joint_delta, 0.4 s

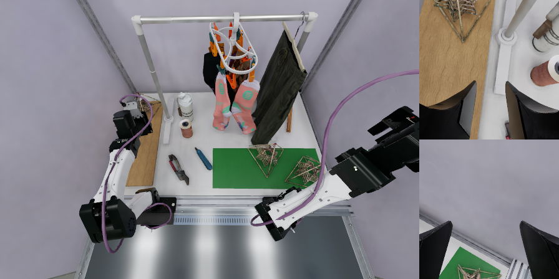R joints -64 42 81 -42 -2 0, 107 -504 462, 47 -88 -6, -88 -47 0, 86. L joints 9 61 45 -13 3 -4, 341 350 206, 87 9 -48, 15 -99 9, 37. Camera -122 17 865, 49 3 -87, 0 -100 -3

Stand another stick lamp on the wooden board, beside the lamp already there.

L404375443438443441501
